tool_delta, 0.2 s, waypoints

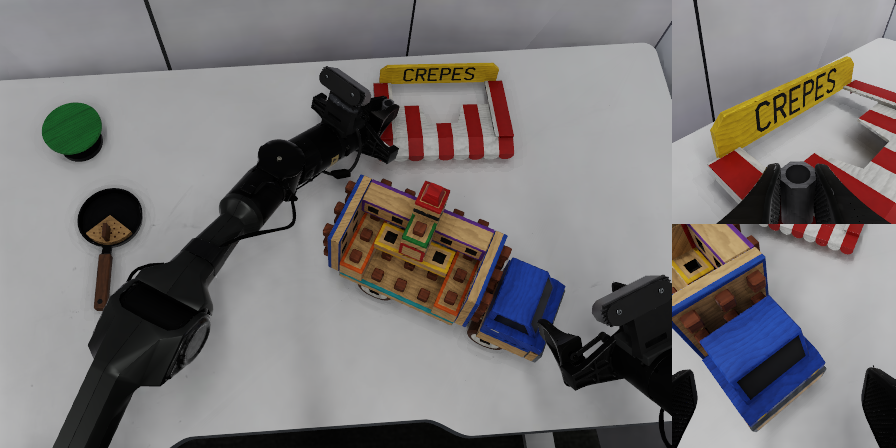R 267 733 218, -32 67 67, 90 0 43, 86. L 72 868 563, 66 36 66, 73 -9 -68, 17. Camera 940, 0 92 40, 100 0 0

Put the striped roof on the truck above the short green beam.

R500500501500500500501 L574508476497509503483
